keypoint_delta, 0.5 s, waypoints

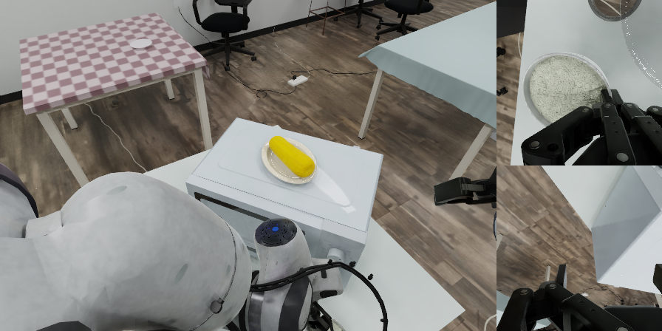R 359 420 325, 2 88 47, -100 -1 7, 88. L 119 746 235, 26 96 -11, -67 26 69, 5. Camera 826, -2 70 71, 100 3 0

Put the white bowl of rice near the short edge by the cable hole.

L521524499504498496497500502
